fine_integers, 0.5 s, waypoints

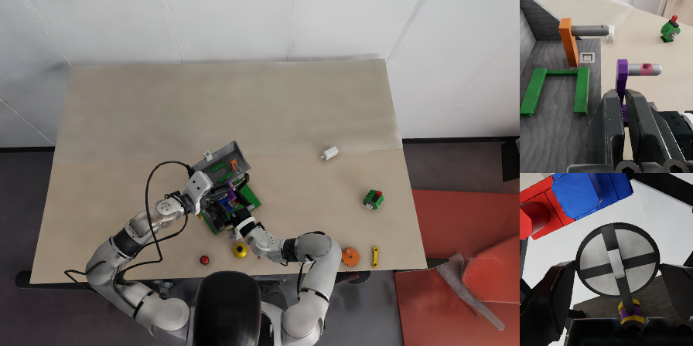R 341 62 143, 79 61 -3, -55 73 40, 63. L 334 52 236, 54 -74 -41, -80 -60 3, 6. Camera 26 -43 1092, 38 1 -92, 4 -100 1
34104,6188,14326,-2087,16529,8181,6320,33400,5201,23633,20494,-9953,13087,563

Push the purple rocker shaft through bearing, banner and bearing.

34039,6249,14344,-2109,16520,8231,2268,34204,5990,23728,20647,-9903,13222,0
